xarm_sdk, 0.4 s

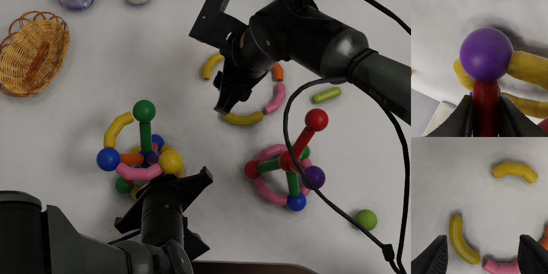R 360 -28 132, 23 21 -95, 90 -42 12, 50. L 217 81 50, 74 7 -66, -41 84 -36, 17. Camera -2 4 805, 36 1 -93, 2 -100 -1
right.set_servo_cartesian([360.1, -27.5, 131.7, 172.8, -16.7, 67.0])
right.set_gripper_position(422)
left.set_servo_cartesian([216.9, 80.6, 50.3, -151.4, 40.9, -134.5])
left.set_gripper_position(146)

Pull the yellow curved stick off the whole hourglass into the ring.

right.set_servo_cartesian([326.3, 7.0, 166.2, 166.7, -14.0, 88.3])
right.set_gripper_position(428)
left.set_servo_cartesian([216.7, 80.6, 50.3, -151.4, 40.8, -134.5])
left.set_gripper_position(37)
